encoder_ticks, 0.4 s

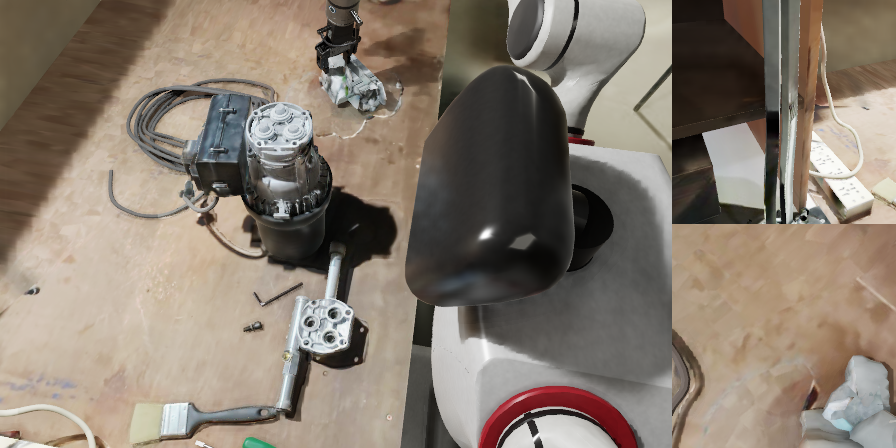R joints 15 50 -101 -80 -109 -82 231, 298 -559 87, 12 -26 -96, -74 -67 8, 44. L joints 23 -81 18 102 72 106 -141, 236 417 264, 75 -33 -57, -40 -92 0, 63. Camera 142 238 736, 10 -53 -84, -98 -19 0
2223,2618,897,1132,808,1112,4677,44,2306,1125,2253,3213,2863,3258,438,63

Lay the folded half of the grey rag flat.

2159,2625,969,1143,890,1166,4626,46,2306,1125,2253,3213,2863,3258,438,63
